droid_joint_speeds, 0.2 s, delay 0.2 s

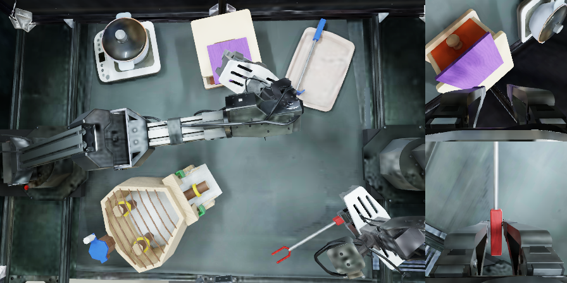R joints 31 -26 48 0 58 1, -121 -272 124, -8 13 -99, 86 51 0, 14. L joints 8 56 -64 51 112 131, 231 -22 176, 67 40 -62, 10 78 61, 30. Camera -1 5 702, 9 3 -100, 0 -100 -3

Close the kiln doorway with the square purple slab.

[0.00, 0.00, 0.00, 0.00, 0.00, 0.00, 1.00, -0.18, -0.01, 0.40, 0.36, -0.06, 0.26, 0.53]
